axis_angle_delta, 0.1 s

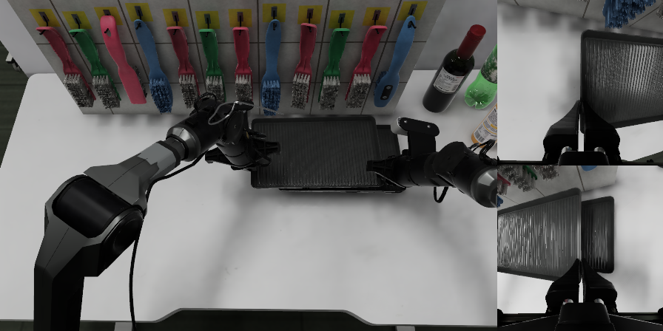R 386 -235 73, 40 29 -87, 1 -95 -31, 3. L 401 31 70, 13 -22 -97, 2 -98 22, 4. Camera -6 -2 853, 46 4 -89, 3 -100 -3

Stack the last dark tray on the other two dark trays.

right position: 0.7 -3.3 -0.4; rotation: -0.37 -0.62 0.69 0.6; gripper: 0.0
left position: 0.9 -3.1 -0.3; rotation: 0.66 0.10 0.75 0.9; gripper: 0.0
